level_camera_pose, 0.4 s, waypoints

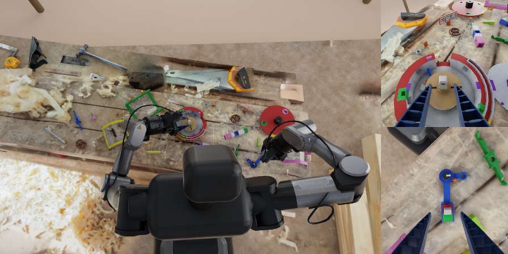R 387 1208 242, -17 97 -16, -66 1 75, 49. L -17 1196 405, 81 51 29, 34 0 -94, 36. Camera 1271, 1 95 30, 100 -1 0
R597802310483597484434501575049 L496799351581551529534500406036

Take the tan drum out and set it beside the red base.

L500801353581551529534500406035
